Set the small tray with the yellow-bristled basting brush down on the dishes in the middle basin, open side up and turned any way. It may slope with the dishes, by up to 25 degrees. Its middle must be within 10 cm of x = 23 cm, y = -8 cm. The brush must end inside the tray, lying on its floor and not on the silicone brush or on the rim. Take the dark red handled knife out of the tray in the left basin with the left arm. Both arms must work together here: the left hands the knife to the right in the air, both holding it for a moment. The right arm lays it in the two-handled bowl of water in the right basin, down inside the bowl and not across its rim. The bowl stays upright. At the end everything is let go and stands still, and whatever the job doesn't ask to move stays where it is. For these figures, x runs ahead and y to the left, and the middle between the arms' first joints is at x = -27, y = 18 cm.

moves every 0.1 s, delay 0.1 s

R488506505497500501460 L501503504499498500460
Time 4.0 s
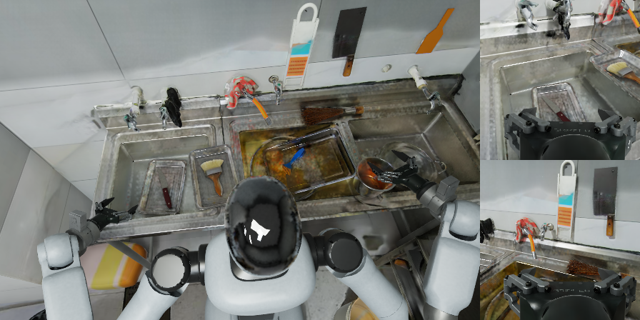C558 R611705379457526586589501545102e617724239 L385746356525557578595499470102e399713215

R476513510493499503460 L503506507497497499460
R466515512492497503460e510476499 L507507509497497498460e490481503
R467515512492498502460e512469497 L506507509497497499464e490475502
R468518511491498502469 L505509507496497500476
R468517511492498503483 L505506509496497499488
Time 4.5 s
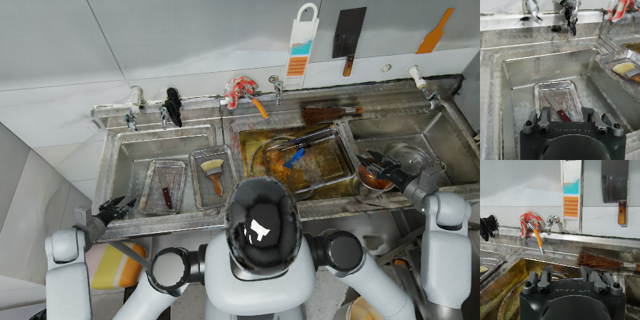C558 R599710384455533583589510545041e621717240 L386749360521560577597496476045e396708216

R468516512492498503495e516475508 L506507509496497499500e489483506
R467516512492498503500e518468510 L505507509497497499500e489477506
R468518511491498502500 L504508507497497500500
R468517510491498502500 L504507508497496499500
R468516510492498502500e519475521 L507507508496496498500e488480510
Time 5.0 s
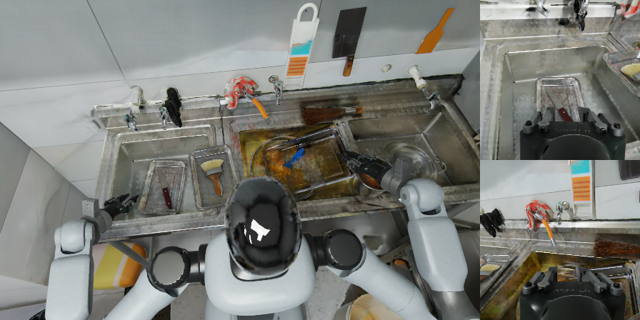C558 R583718390451542576587521544031e629707246 L387752364517564575598493484038e390702220

R468517510492498502500 L506508508495496499500e487474511
R468517509492498502500 L504508507496496500500
R467517509491498503500e519478530 L505508507496496499500
R467517508491498503500e518478532 L506508506496496499500e488483513
R468517507492498502500 L505507506496496499500
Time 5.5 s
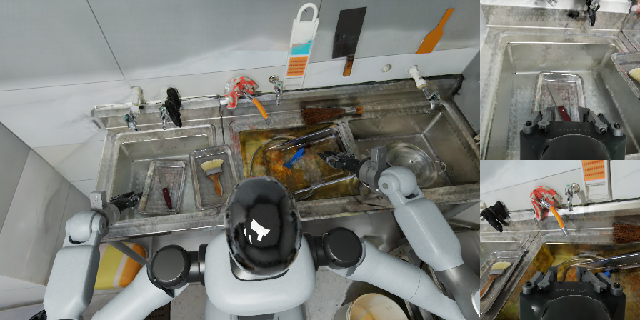C558 R567726395447551568585532541031e638698260 L389756369512569571599489493038e384695226

R468516507492498503500 L505506506496496499500
R467516507492497503500 L504506506495496499500
R468516506492498503500 L504506505495496499500
R469516506491499503500 L504506505496496500500
R468517504491498503500 L504506504496496500500
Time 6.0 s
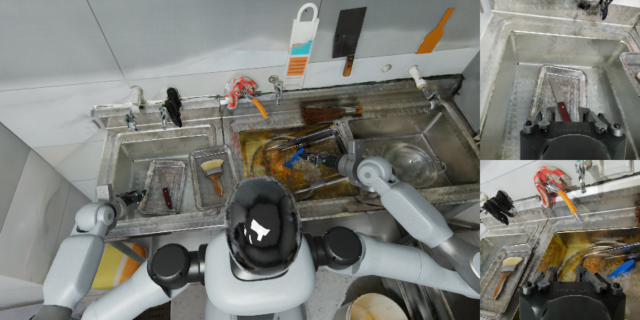C558 R551733399443558559582542538031e644694280 L391759372508574567599486503038e379688233

R468517504492498503500 L505506504496496499500
R469517504492498503500 L504505504496496499500
R468517503491498503500 L504505504496496499500
R469517502491499503500 L503505504496496499500
R469517501492499503500 L504505503496496499500
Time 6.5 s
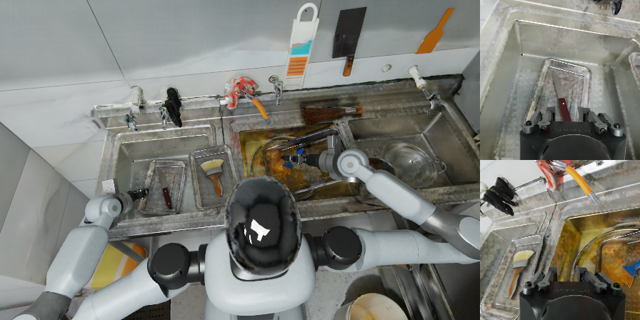C558 R534741400439563548579552533031e645694301 L393762374505579562598485513038e374687240

R469517500492498503500 L503505503496495499500
R468518500491498503500 L503505504496495499500
R469518500491499503500e492491540 L503504505496496499500
R469517500491499503500e490488539 L502504505497496499500e493514513
R470516500492499502500 L501504504497495499500e494517513
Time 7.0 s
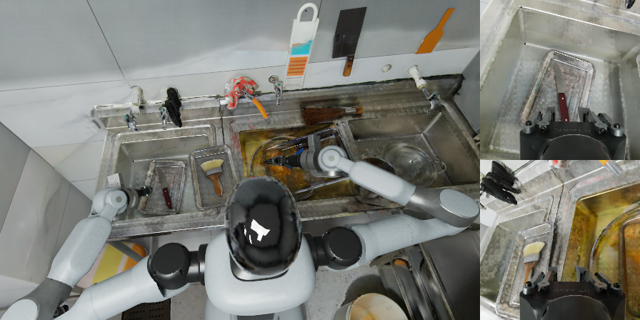C558 R518750399434566536575562525031e642694321 L394765376501583556596483522038e370688247

R470516501492499503500 L503506503496495498500
R472516499492498503500 L503505504496496499500
R477515500493499502500 L501504503497496500500
R481512500494500502500e489494523 L501502503498497500500e497511509
R490507500497500501500e493493514 L500501502e499513504
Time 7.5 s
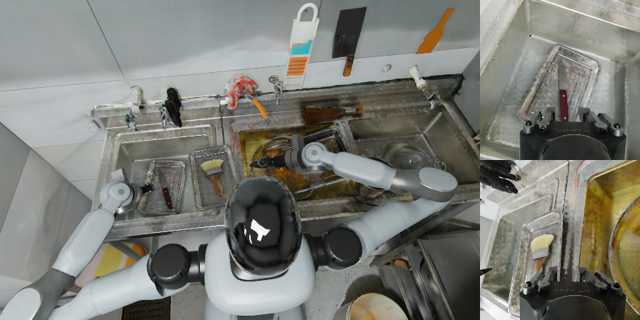C558 R503756399430567525571568518031e635692337 L396767377499586550594483531038e367692254

R493505501498499500500 L501502502499499499500
R491505501497500501500 L500503501
R491506501 L500502501499498499500
R493506500498500501500 L500502501
R494505499 L500501501499499500500
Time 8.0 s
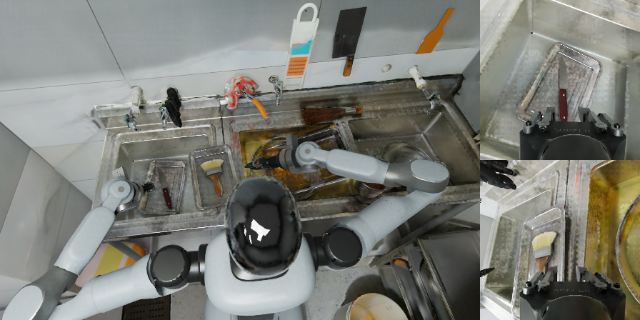C558 R499759399429567522570569515031e632691343 L396768378499587549593483533038e366695256

R495504500498500500500 L500501500
R495503500e495496507 L500501501499499500500
R496504501498500500500 Le499506504
R496503500 L500501501e499506503
R497502500 L501502500499499500500
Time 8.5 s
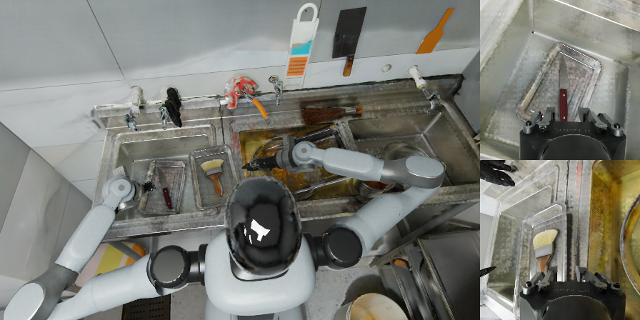C558 R496760398429567520570570513031e630690346 L396768378498588548592483535038e366695257

R498502500
hold
hold
hold
hold
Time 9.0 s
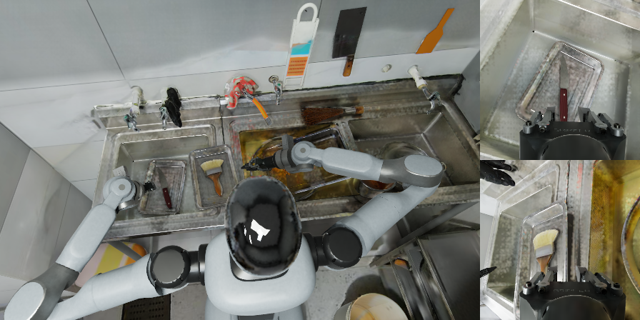C558 R495761398429567520570570513031e629690347 L396769378498588547592483535038e366696258

hold
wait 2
R490508501
R479516502
R477520500
R480519502
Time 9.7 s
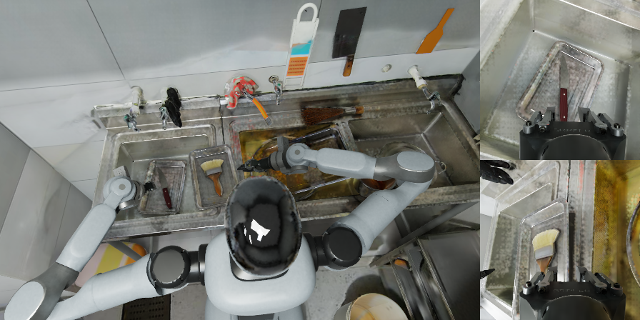C558 R490765399429567520570570513031e625691352 L396769378498588547592483536038e366696258

R483517504
R484516505e483498519
R489512504e487495514
R494507503
R497502502500500500469
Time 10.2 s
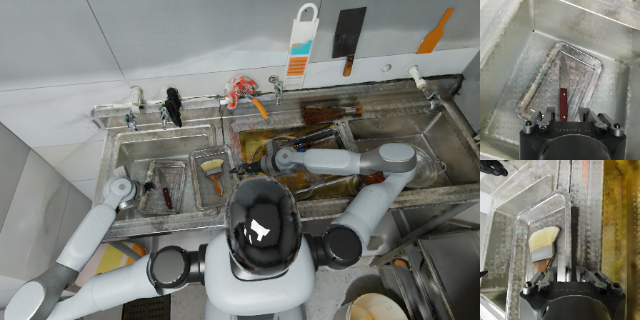C558 R482772400429567520570570513031e618693360 L396769378498588547592483536038e366696258

R499500501500499501469
R500500500500500500482
R500499500500500500490
R500499500500500500490
R500499500500500500490
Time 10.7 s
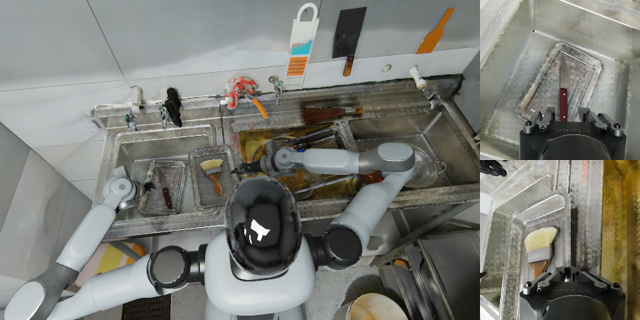C558 R482773401429567520570570513011e617692361 L396769378498588547592483536038e366696258

R500487500
R500474500
R498465501
R498465502
R499478501
R499491502
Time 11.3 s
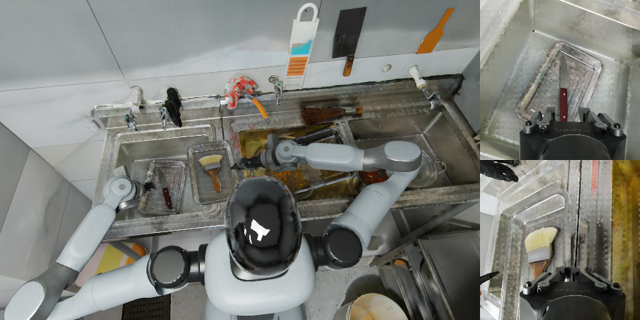C558 R482762400429568519570570512011e619688359 L396769378498588547592483536038e366696258

hold
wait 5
R513499503
R527500506
R535501509
R535501509500501499490
